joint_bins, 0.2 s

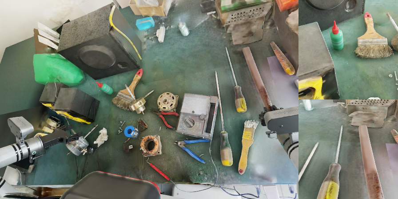R joints -14 109 -85 -114 -136 -59 158, 375 -285 28, 71 19 -67, 26 -97 -1, 20. L joints 10 -88 30 112 100 115 -146, 235 419 147, 53 -21 -82, -37 -93 0, 64. Camera 145 -199 731, 32 43 -84, 15 -90 -40

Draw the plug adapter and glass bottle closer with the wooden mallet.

152 116 137 115 125 102 150 0 128 128 128 128 128 128 128 255
